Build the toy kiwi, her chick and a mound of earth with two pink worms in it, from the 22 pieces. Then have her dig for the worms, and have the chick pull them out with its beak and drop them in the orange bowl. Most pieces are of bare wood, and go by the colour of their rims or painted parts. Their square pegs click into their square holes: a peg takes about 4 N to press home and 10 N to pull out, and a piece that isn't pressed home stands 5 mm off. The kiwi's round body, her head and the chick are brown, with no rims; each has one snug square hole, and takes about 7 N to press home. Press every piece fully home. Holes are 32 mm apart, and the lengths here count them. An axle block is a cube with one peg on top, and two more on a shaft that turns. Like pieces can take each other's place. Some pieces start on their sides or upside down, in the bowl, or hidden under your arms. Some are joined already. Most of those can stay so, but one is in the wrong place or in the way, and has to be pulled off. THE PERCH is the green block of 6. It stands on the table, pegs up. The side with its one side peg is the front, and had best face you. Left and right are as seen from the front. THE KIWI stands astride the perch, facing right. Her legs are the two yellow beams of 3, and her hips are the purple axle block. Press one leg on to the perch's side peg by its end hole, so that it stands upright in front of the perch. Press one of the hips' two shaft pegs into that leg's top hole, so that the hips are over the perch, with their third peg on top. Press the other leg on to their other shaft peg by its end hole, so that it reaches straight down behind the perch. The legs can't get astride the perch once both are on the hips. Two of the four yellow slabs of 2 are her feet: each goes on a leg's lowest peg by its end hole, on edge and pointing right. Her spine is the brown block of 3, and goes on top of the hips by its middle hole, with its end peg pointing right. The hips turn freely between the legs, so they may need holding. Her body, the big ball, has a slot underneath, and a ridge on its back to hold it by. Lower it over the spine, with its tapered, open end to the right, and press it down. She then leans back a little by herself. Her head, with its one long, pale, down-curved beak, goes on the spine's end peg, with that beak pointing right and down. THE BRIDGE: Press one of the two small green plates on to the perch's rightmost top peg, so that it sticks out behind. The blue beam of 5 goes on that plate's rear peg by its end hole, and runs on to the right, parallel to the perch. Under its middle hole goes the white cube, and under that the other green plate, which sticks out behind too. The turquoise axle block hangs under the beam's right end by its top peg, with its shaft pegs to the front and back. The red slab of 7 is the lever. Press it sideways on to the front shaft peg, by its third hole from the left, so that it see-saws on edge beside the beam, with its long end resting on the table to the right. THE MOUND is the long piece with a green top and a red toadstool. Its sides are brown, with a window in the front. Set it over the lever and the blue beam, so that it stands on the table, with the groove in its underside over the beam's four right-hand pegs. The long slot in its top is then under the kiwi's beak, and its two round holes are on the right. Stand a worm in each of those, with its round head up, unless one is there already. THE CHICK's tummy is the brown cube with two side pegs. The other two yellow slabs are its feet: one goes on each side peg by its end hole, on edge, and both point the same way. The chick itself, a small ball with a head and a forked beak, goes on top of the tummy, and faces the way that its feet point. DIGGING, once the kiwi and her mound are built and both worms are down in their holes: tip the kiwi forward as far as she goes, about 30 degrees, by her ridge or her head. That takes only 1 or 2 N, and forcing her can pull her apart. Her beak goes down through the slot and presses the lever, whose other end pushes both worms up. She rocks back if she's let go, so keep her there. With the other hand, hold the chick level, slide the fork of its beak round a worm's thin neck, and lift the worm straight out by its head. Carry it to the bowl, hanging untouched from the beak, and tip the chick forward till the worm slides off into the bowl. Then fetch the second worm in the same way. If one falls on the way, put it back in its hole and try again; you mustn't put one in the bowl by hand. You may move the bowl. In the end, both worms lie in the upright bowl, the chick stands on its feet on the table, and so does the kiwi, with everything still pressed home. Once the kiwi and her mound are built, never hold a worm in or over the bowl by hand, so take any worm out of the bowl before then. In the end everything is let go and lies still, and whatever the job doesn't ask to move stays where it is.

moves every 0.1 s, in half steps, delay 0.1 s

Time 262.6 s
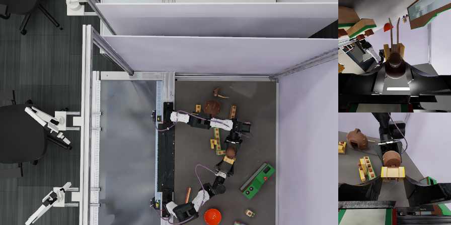C588 R585966185541506591587467464063 L588968195495531405593466484054

R496510498
R496508498
R496510498
R496510498
R496510498 L502504498
R496510498 L502504498
R496512498 L502504498
R494510498 L502504498
R494512498 L502504498
R494512498 L502504498
R494512498 L500504498
R494512498498498506490 L500506500
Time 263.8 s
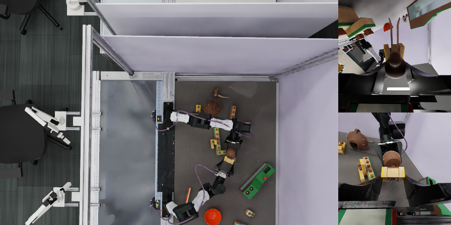C588 R585965185541506591587466463063 L589968194495531405593466484054

R494512498498498506490 L500506500
R494512498498498506490 L500506500
R494512498498498506490 L500506500
R494512498498498506490 L500506500
R494512500498498506490 L500506498
R488518502498496508490 L500496496
R484524506496494510490 L500484494500498500490
R482528506496492512490 L500482492500500500490
R478530508496492512490 L498480492502502498490
R478532510496490512490 L498476492506504494490
R476534512494490514490 L498474490508508492490
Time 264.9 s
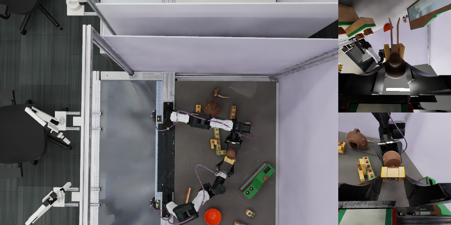C588 R585965185541506591586466463063 L589968194495533406593468484054

R474536512494490514490 L498476492510510490490
R472540513494490516490 L494480492510512492490
R468546513492490518490 L490490490512512496490
R468546513492490518490 L488496490512512498490
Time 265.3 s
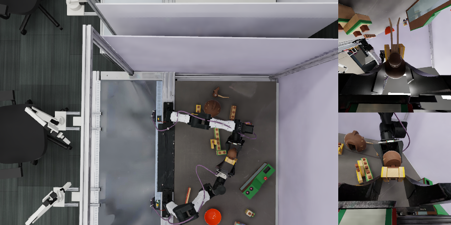C588 R586963185542503591585464462063 L590965194494540409591465479054

R470542515492490516490 L488498490512512498490
R470538515494490514490 L486502490514514498490
R472534515494490514490 L486504490514512500490
R474530514496490512490 L486506488514512500490
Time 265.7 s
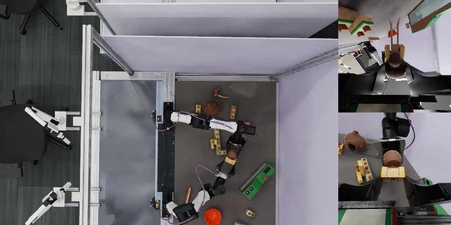C588 R586963185542503591585464462063 L590964194492548413589464472054

R476524514496490510490 L484510490512512502490
R476520514496490508490 L484512490512512504490
R478516514498492506490 L484514490510510504490
R478512514498492506490 L482518490510510506490
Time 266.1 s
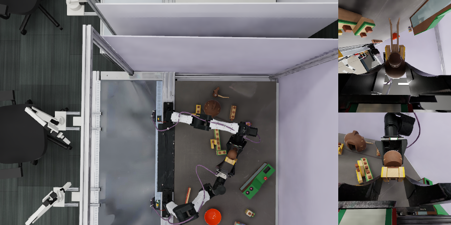C588 R586963185542503591585464462063 L590964194490555417587465466054

R474498522500488500490 L474516479504512504490
R473484531504486496490 L463516465498514504490
R469474537506484492490 L457518457494516506490
R467464541508482488490 L453516451492516506490
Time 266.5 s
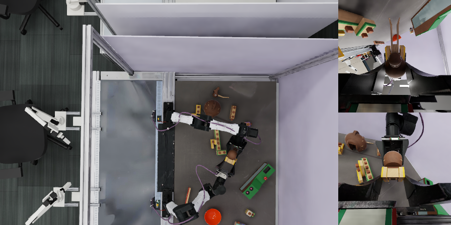C588 R586963185541504591586464462063 L590965193489558419586464463054

R469462541508482488490 L453514451494516512490
R469460541508482486490 L453512453496514516490
R469456541510482484490 L455508453498512522490
R469456541510482484490 L455508453500512526490
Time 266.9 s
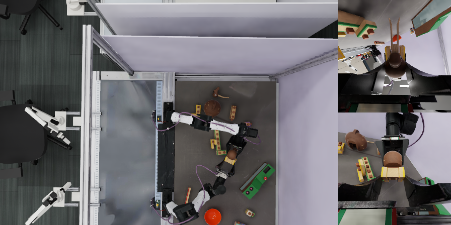C588 R586964185541505591586465463063 L590966193489558419586465463054

R469456541510482484490 L457508453500512524490
R469456541510482486490 L457508453496512522490
R469456541510482486490 L455508455492514514490
R469456541510482486490 L457508453488514506490
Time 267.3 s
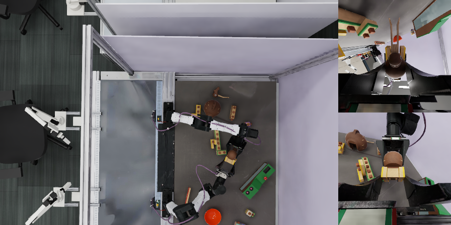C588 R586964185541505591586465463063 L590965193488560421587467462054

R473470533506486490490 L465508465490512506490
R477480526504488494490 L471508473492508506490
R480482522506490492490 L478500478494506504490
R482484520504490494490 L482500482494506504490
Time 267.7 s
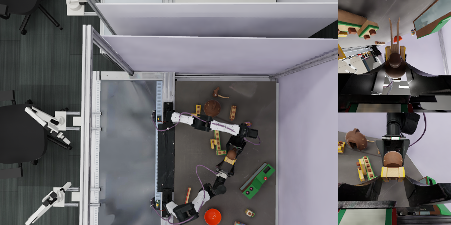C588 R585965185541506591587467463063 L589967193487559421587468462054

R484490516504492496490 L484500486494504504490
R484494514502494498490 L488500490496504502490
R486500510 L490500492
R486504508500496500490 L494500496496502500490
R488510504500496502490 L496500500
R488514502498498504490 L498500502498500500490
R488512504
R488512502
R488512502
R488512504
R488512504
R488512504
R488512504
R488512504
R490510504
R490508504 L500496502
R490506504 L500494502
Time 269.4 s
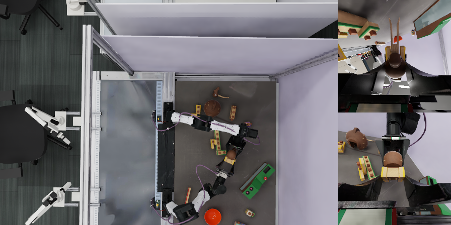C588 R585966185541507591587467463063 L589967193487559420587468462054

R490508504 L500494502
R490506504 L500494502
R490508504 L500494502
R490508504 L500494502
R490508504 L500494502
R490508504 L498494502
R490506502 L500494502
R490506502 L500494502
R490506502 L500494502
R490506502 L500494502
R490506502 L500494502
R492506502 L500494502
R492506502 L502494502
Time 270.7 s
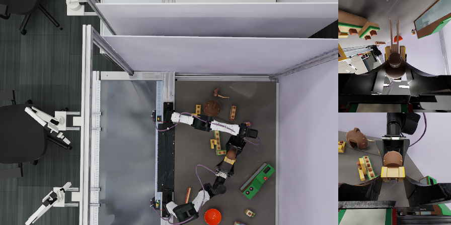C588 R585966185541507591587467463063 L589967193487559420587468462054

R494506502 L502494502
R494506502 L502496502
R500496498502500500490 L500502504500498500490
R506488496502502496490 L500506506504498502490
R510482494504504494490 L498510506
R514476492504506492490 L498512508506498502490
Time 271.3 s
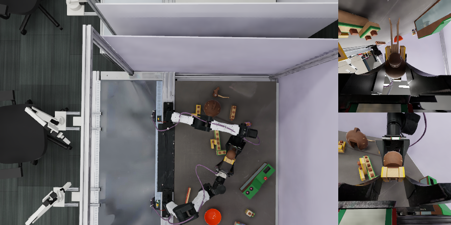C588 R585966185541507591587467463063 L589968193486559420587468462054

R516472492506506490490 L498514508508498504490
R520466490506508488490 L498518510508498504490
R524462488506510486490 L496520510510498504490
R526456486508510484490 L496522512510498504490
R526456486508510484490 L496522512510498504490
R526456488508510484490 L496522512510498504490
R524456488508510484490 L496522512510498504490
R524456488508510484490 L496522510510498504490
R526456488508510484490 L496522510510500504490
R526454488508510484490 L496520508510500504490
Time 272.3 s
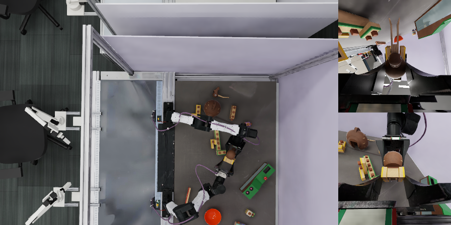C588 R584967185541507591587467463063 L588968193486559420587469462054

R526454488508510484490 L496520510510500504490
R526454488508510484490 L498520510510500504490
R526454488508510484490 L498520510510498502490
R526454488508510484490 L498520510510500502490
R526454488508510484490 L498520508510500502490
R524456488508510484490 L496520510510500504490
R522456492508508486490 L498520510510500504490
R520458494506508486490 L496522510512498504490
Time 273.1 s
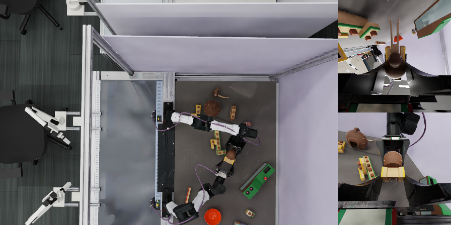C588 R585966185541507591587467463063 L589968193487559420586467462054

R518460494506508486490 L496524510512498504490
R518460494506506486490 L496524510512500506490
R518462494506506488490 L496526512512498506490
R518464494506506488490 L496528512512498508490
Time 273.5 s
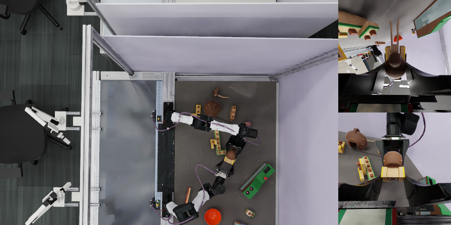C588 R585966185542506591586466463063 L589967193487559420586466462054

R518464494506506488490 L496528510512498506490
R518464494506506488490 L494528510512500508490
R518464494506506488490 L494528510512500508490
R518464494506506488490 L496528510512498508490
R518464494506506488490 L496528510512498508490
R518464494506506488490 L496528510512498508490
R516466494506506490490 L496528512512498508490
R516468494504506490490 L496532512512498508490
R516470494504506492490 L494532510512498508490
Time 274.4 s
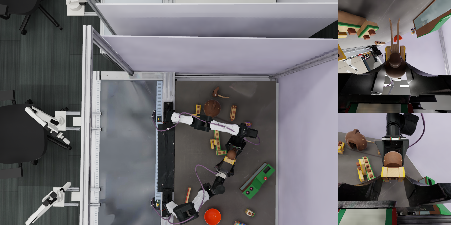C588 R585965185542505591586465462063 L589966193488558420586466462054

R516470494504506492490 L494532510512500508490
R502482504502500496490 L492526502510502508490
R492494512500494498490 L488522494508502506490
R486498516500492500490 L488520492508504506490
R484488520502490498490 L482520486508506506490
R482480524502488496490 L478520480506508508490
R483476528504488494490 L476520476506508508490
R483472526504486492490 L474520475506510508490
R483466528506486490490 L469522471506510508490
R481462532506484488490 L467522469506512510490
R479458534508484488490 L465522465504512510490
R481456532508484486490 L463522467506512512490
R483454532508486484490 L461524467506510514490
R483454532508486484490 L461524467506510514490
R483454532508484484490 L461524467506510514490
R481456532508484486490 L463524467506512514490
R481456532506484486490 L463524467506512512490
R481456532506484486490 L463524467506512512490
R481456532506484486490 L463524467506512512490
R481458532506484486490 L463524467506512512490
R481456532508484486490 L463524467506512512490
R481456532508484486490 L463524467506512512490
R481456532508484486490 L463524467506512512490
R481456532506484486490 L463524467506512512490
R481456532506484486490 L463524467506512512490
R469452545508478484490 L457522455504514512490
R457448557510472484490 L449520445502518512490
R457450555510472484490 L451520445502518510490
R457450555508472486490 L451520445502518510490
R459450555508472486490 L451520447502518510490
R459450555508472486490 L451520447502518510490
R459448553508472484490 L451520447502518512490
R459446553510474482490 L449522447504516514490
R459446553508474482490 L449522447502516514490
R459446553508472482490 L449522447502518512490
R463460547506476488490 L459520455504514510490
R467470541504478492490 L465520463504512508490
R469478537504480494490 L469520469504510508490
R471482535502480496490 L473518471504510506490
R471488533502482498490 L476518474506508506490
R473492529500482500490 L480518476506508506490
R475498526500484502490 L482518480506506504490
R474502524498484502490 L486516484506506504490
R476508520498486504490 L488516486506504504490
R476510520498486506490 L490516488506504502490
R474510520498486506490 L488516488506504502490
R474508520498486506490 L488516488506504504490
R474508520498486506490 L488516488506504504490
R474510520498486506490 L488516488506504504490
R474510520498486506490 L488516488506504504490
R474510520498486506490 L488516488506504504490
R474510520498486506490 L488516488506504504490
R476510520498486506490 L488516488506504502490
R476510520498486506490 L488516488506504502490
R478508518498488504490 L490516488506504502490
R488504508498494502515 L488516488506504504490
R500500498500500500515 L488516488506504504490
R498500500500500500514 L488516488506504504490
R494514500496498506500 L492514492504504502490
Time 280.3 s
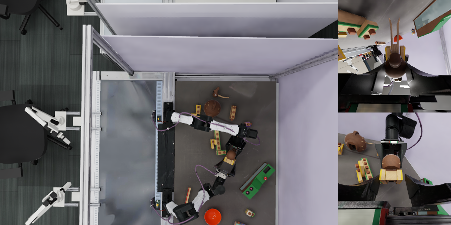C588 R586962185542501591584462462077 L588967192487559420585466461054

R494524498494498510500 L494514496
R494524498494500510500 L496514496
R492524492494500510500 L494514498
R488524484494500510500 L494514498
R481520468494500510500 L494514496
R471518455494498510500 L496514496
R459512431494500510500 L496514498
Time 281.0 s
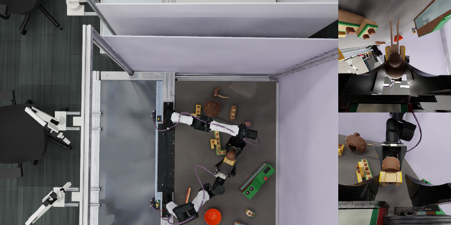C588 R585961185541500591584462462077 L588966191487559420585466461054

R452514411492500514500 L496516500506502502490
R461524423492502516500 L498516504506500502490
R466526421492506520500 L500518506506500500490
R461546427491506528500 L502514504
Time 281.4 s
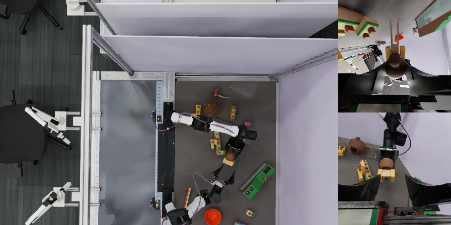C588 R582951173544494590580457458077 L587967191486559421586467460054

R471574429489512542500 L500514502
R489584430489518550500 L500510500504502500490
R521598436493528558500 L490510490510504500490
R543616441495536566500 L482508478516506500490
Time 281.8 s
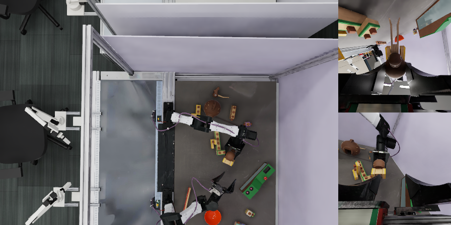C588 R582942162552490585574455450077 L587968191485560421586468460054

R561622439499544570500 L463504461526512498490
R573616437501548568500 L451498447534516497490
R555612451499536560500 L465492461526512496490
R553618447499538560500 L459490463532510495490
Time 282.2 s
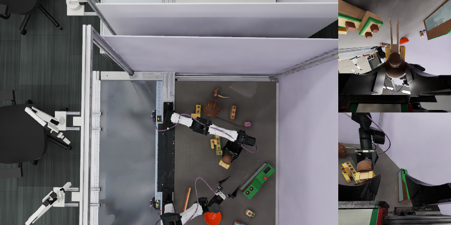C588 R590943155567493574568464436077 L581968184480568429582471450054

R553622441501540560500 L453498469538508495490
R541616453501532556500 L466498481532504495490
R545616443503536556500 L456498475534508491490
R547618437503540556500 L447500473538510489490
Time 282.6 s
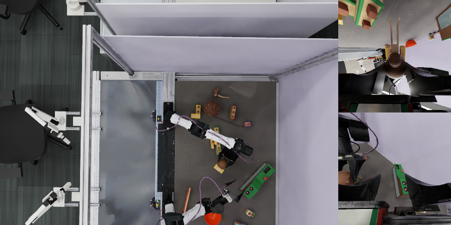C588 R598944149579496562559472424077 L573969178476577441577478440054

R555616425505546556500 L439504473544512483490
R556618415507552556500 L431502469546514477490
R550622409509554556500 L432508475547514473490
R546624407509554556500 L438514483547514471490
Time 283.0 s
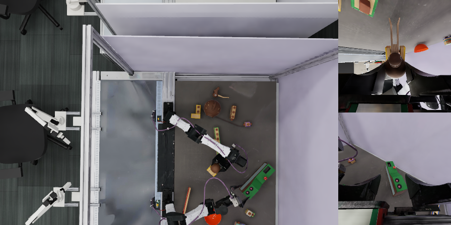C588 R608945139590499544543481412077 L562971171475588458569486429054

R540622405509554554500 L444520493547512469490
R538622403509554554500 L446528499547510469490
R530624401511554552500 L450526505545510465490
R526624399511554550500 L452520507543510461490
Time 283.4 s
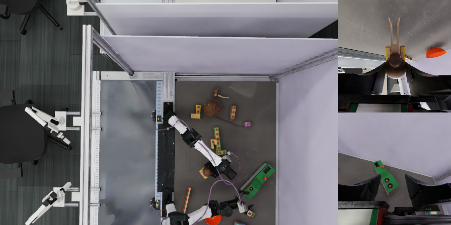C588 R617946125598503517517491402077 L548974166484597482557494418054

R518626398511556548500 L458514507541512457490
R514624398511556548500 L464512507539512453490
R510634404511554546500 L468520507535512451490
R501630430507540544500 L488516512527504461490
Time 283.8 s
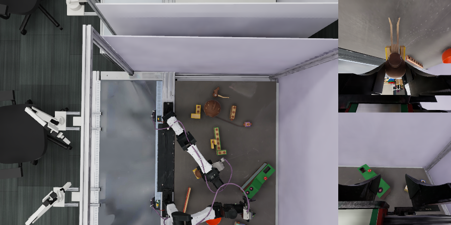C588 R622947111599507492492498400077 L537977164499600499546500411054

R497642434507538542500 L494520510523504460490
R491660444507536542500 L504520504519506456490
R491648456505528538500 L510518506515504462490
R491660456505528536500 L500518500513508458490
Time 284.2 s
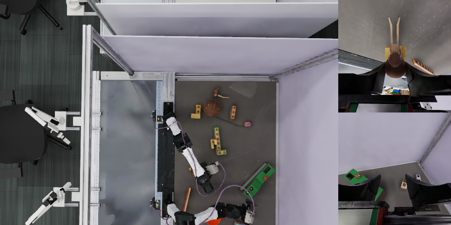C588 R624953104597511477477501403077 L532981165510599509541504409054

R489642462505524532500 L506512498509504462490
R485652462505524528500 L510510500507504460490
R481638470505518530500 L518500498503500468490
R475650470503520530500 L518502498503500468490
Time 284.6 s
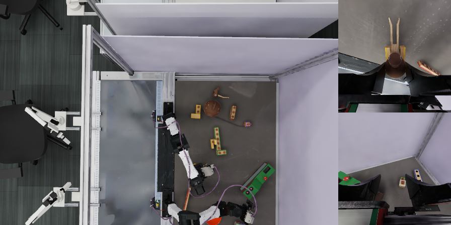C588 R625962100593514467467503406077 L528984165522597513536505407054

R472640479503514532500 L524496500501498472490
R470654477503516532500 L518500502503500472490
R466648483503510534500 L518496502502500476490
R466638487501508536500 L522492502502498478490
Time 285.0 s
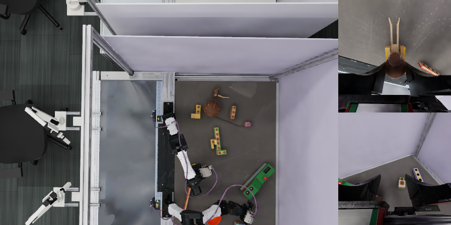C588 R626967097591512460459506409077 L527986164528595514534504406054

R464632489501506536500 L524490502500498480490
R462636485501508534500 L524492502500498478490
R460650485501510536500 L520492502500498478490
R460654487501508538500 L518492502502498480490
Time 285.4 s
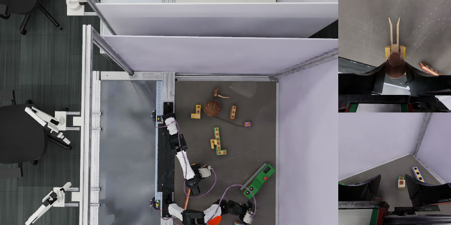C588 R626969096590511458457507410077 L527987164530594514533503406054

R460644489501506540500 L520490500500498482490
R460636489501506538500 L522492502502498482490
R460632489501506536500 L522492502502498480490
R458640489501508536500 L522492504502498480490
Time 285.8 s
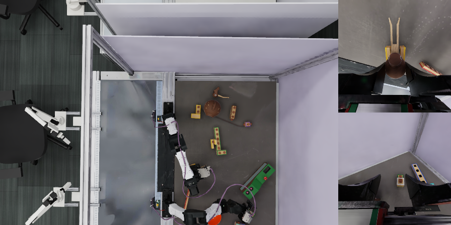C588 R625973095588512455454507412077 L526987164532594514532503405054

R458642491499506538500 L520494502502498482490
R458638491499504540500 L520492504502498482490
R458632493499504538500 L522492504500496482490
R458630493501504538500 L524492504500496482490
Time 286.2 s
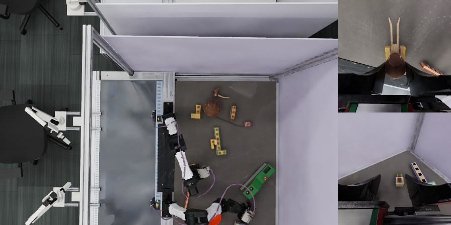C588 R625976094587512452451508413077 L526987164533593514532503405054

R456636491501504538500 L522492504500496484490
R456636495499504540500 L524488502500496484490
R454638493499504540500 L524488502500496484490
R456630495499502538500 L524488502500496484490
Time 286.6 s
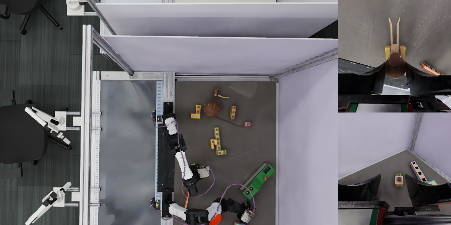C588 R625978093586512451450509414077 L526987164534593514532503405054

R456624495499502538500 L524488502500498484490
R458622497499500538500 L524488502500498484490
R460620499499500540500 L524488502500498484490
R460620499499500540500 L524488502500498484490
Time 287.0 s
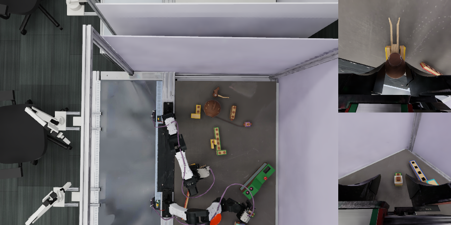C588 R624979093586511450449509415077 L526987164534593514532503405054

R458622499499500540500 L524488502500498484490
R458622499499500540500 L522488502500496486490
R460622499499498540500 L518490502500498486490
R460622499499498540500 L518490502500498488490
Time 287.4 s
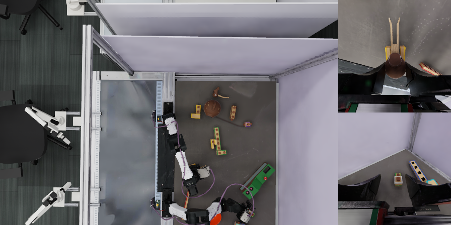C588 R624979093586511449448509415077 L526987164535593514532503405054

R460622499499498540500 L518490502500498488490
R460624501499498542500 L516492502500498488490
R460624501499498542500 L516492502500498488490
R462614501499498540500 L516492502500498488490
R466596501501498534500 L516492504500498488490
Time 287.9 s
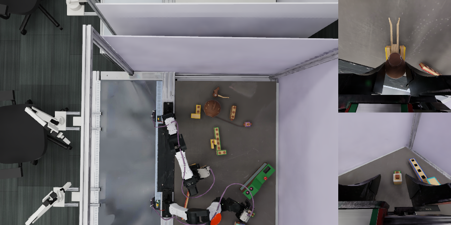C588 R623983093585514449448507415077 L527987164535592514532502405054

R468586501501498532500 L516492504502498488490
R468586501501498532500 L514492504502498490490
R468586501499498532500 L512494502502498492490
R468586501499498532500 L510494500500498492490
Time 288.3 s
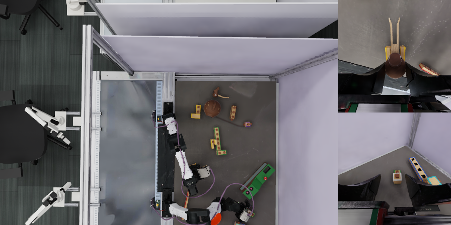C588 R623983093585514449448507415077 L527986165537592514532502405054

R468586501499498532500 L510496498500498492490
R468584501499498532500 L510496500500498492490
R468584501499498532500 L510496500500498494490
R472580501499498532500 L510496500500498494490
R476570500501498528500 L510496500500498494490
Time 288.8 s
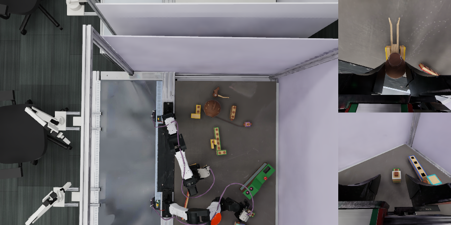C588 R622985093585515449448506415077 L527986164537592514532502405054

R476566500501498528500 L510496500500498494490
R478564500500498526500 L510496500500498494490
R478564500498498526500 L510494500500498494490
R478562500498498526500 L510496500500498494490
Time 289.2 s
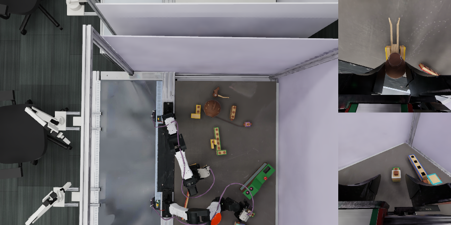C588 R622986093585517449448506415077 L527986164538592514532502405054

R478562500498498524500 L510496500500498494490
R478562500498498524500 L510496500500498494490
R478562500498498524500 L510496500
R478562500498498524500 L508502500502498492490
R478562500498498524500 L506508500502498490490
R480558500498498524500 L506512500504498486490
R484544500500498520500 L504518500504500488490
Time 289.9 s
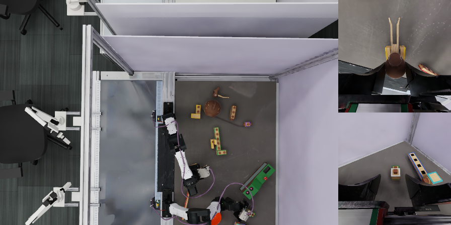C588 R621989093584519449448503415077 L528987164539591515533501406054

R490526502500498514500 L506522500504500488490
R494512502500498508500 L508524500504498488490
R496508500 L510524500504498488490
R496506500 L510526500504498488490
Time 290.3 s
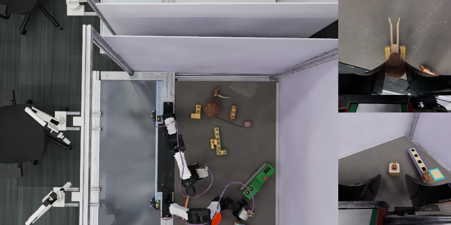C588 R620993093583524450448500415077 L527989164542589515532501405054

R496506500 L508528500504498490490
R496506500 L508530502504498492490
R496506500 L508530500504498494490
R496506500 L508532500504498494490
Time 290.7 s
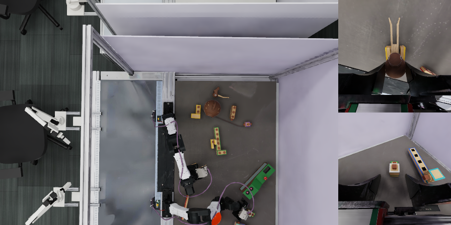C588 R620993093583524450448500414077 L527991164545588515533500405054

R496506500 L508528500504500494490
R498504500 L508524502506500496490
L508522504506500496490
L508520504506500496490
